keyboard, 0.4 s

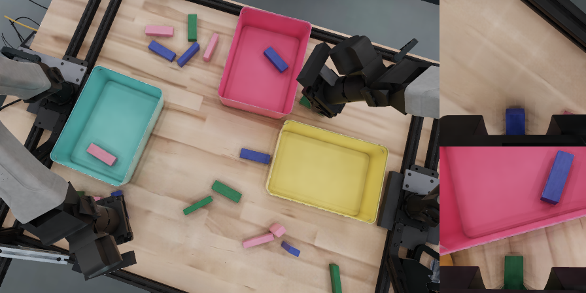R 252 689 221, -38 90 21, 52 2 86, 21. L -240 693 -26, 4 99 -14, -95 0 -31, 23. Camera 710, 0 99 17, 100 0 0

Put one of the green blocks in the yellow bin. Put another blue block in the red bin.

R> d10 r55 s25 e2 x21 L> d1 r26 s14 k3 e1 l1 x23
